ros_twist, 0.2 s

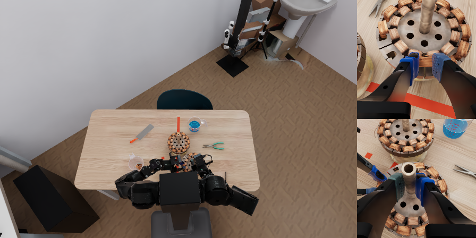R 222 -91 172, 76 29 -58, 36 -93 0, 14. L 215 -27 108, 14 -83 -54, -98 -18 2, 18. Camera -161 -8 1370, 48 -1 -88, -6 -100 -2

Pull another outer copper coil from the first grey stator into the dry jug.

right_twist: {linear: {x: 0.023, y: 0.006, z: 0.032}, angular: {x: 0.03, y: -0.17, z: 0.03}}
right_gripper: {position: 0.000}
left_twist: {linear: {x: -0.003, y: 0.044, z: 0.075}, angular: {x: 0.00, y: 0.02, z: 0.10}}
left_gripper: {position: 0.000}
